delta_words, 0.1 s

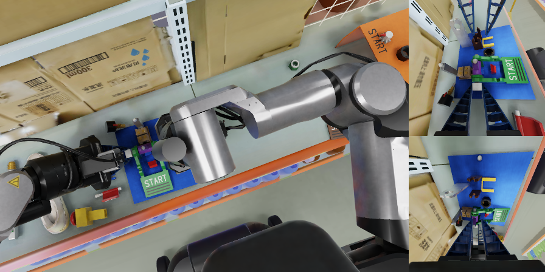R -94 740 116, -31 94 11, 30 21 -93, 19. L -195 801 105, 63 69 35, 30 20 -93, 20. Camera 846, 0 98 19, 100 0 0

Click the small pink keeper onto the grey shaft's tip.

R tipaway 0 close 1 L right 5 away 1 tipaway 0 close 20
